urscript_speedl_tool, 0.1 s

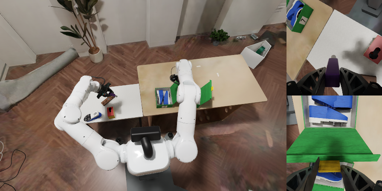R 285 1098 682, 11 99 1, -5 -1 100, 36. L -281 1082 607, 42 89 16, -67 42 -61, 20. Camera 1316, -2 88 48, 100 2 0

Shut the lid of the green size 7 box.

speedl(in_tool([0.146, 0.001, -0.043, 0.00, 0.00, 0.00]), a=5) # right
rq_move(150) # right
speedl(in_tool([0.000, 0.000, 0.000, 0.00, 0.00, 0.00]), a=5) # left
rq_move(255) # left
